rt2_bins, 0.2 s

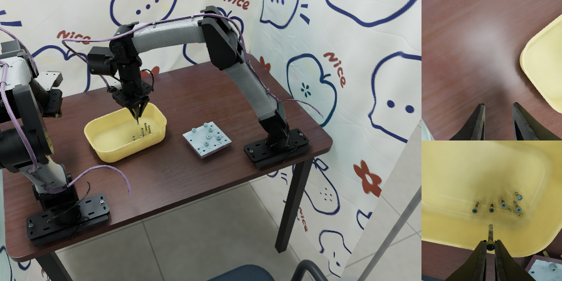R 212 57 115, 0 1 -100, 41 -91 -1, 7. L 252 276 164, 37 -20 -91, -47 -88 0, 24. Camera -623 190 828, 64 -29 -71, -41 -91 0

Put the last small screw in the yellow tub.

0 132 133 98 127 128 123 251 128 128 128 128 128 128 187
